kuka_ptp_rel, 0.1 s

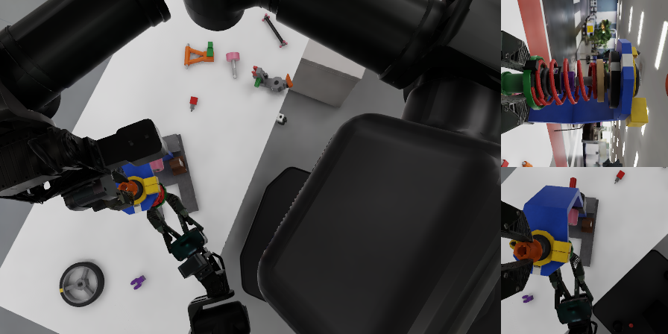R joints -99 -6 94 -67 3 -74 82, 401 45 383, 0 -1 -100, -70 71 -1, 22. L joints -5 38 -62 -86 21 -37 24, 400 47 190, 86 -51 -1, -51 -86 0, 26. Camera 161 16 958, 7 -16 -98, -93 -38 0

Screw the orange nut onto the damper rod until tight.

R: GRIP(0.0)
L: PTP_REL {A1 -0.02, A2 -0.04, A3 -0.01, A4 0.09, A5 0.01, A6 -0.03, A7 -0.03}
L: GRIP(0.0)
